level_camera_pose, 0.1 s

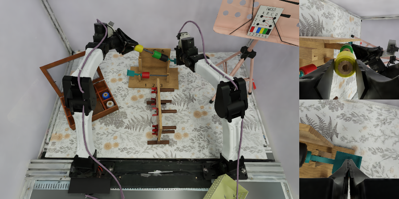R 170 764 704, -15 58 80, 98 -2 20, 0. L -80 672 713, 68 38 62, 47 -88 3, 37. Camera 896, 1 87 50, 100 -1 0
R542691426485558580598498520000 L480668428568538562547412503037

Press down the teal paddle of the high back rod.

R542693424483561577598500522000 L480668428569538562547412502021
